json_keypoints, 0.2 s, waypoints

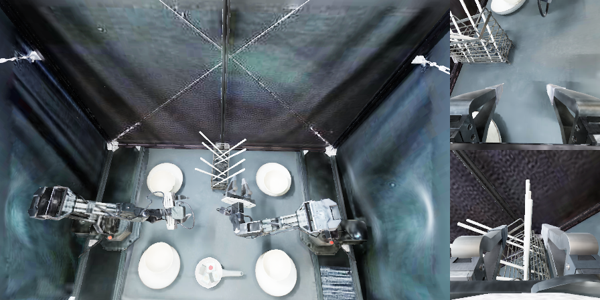R 176 -72 207, 99 2 -10, -5 -82 -57, 40. L 77 148 114, 36 -67 -65, -92 -15 -36, 62. Camera -206 5 1248, 45 -1 -89, 2 -100 2
{"right": {"points": [56.9, -73.9, 219.2, 177.6, -47.1, 223.8, 174.8, -96.7, 189.4]}, "left": {"points": [33.9, 228.1, 192.1, 39.7, 142.0, 99.2, 115.2, 154.0, 128.9]}}

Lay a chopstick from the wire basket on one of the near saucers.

{"right": {"points": [60.0, -75.1, 221.2, 180.9, -49.2, 226.7, 178.0, -98.5, 192.3]}}
